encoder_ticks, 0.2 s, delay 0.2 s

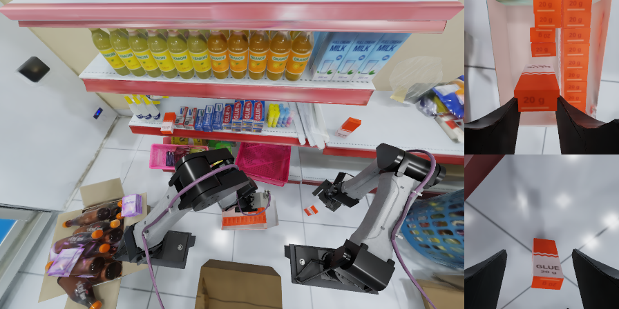R joints -28 164 55 38 8 15, 257 -424 119, 22 -27 -94, -71 -71 4, 71. L joints -53 142 46 32 14 27, 182 -13 214, 6 -48 -88, -99 -11 -1, 36. Camera 58 4 976, 45 8 -89, 10 -99 -4
1727,3914,2675,2477,2136,2221,71,1443,3668,2568,2416,2203,2359,36

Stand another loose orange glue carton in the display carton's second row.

1730,3941,2669,2486,2152,2219,72,1455,3669,2552,2421,2213,2374,29
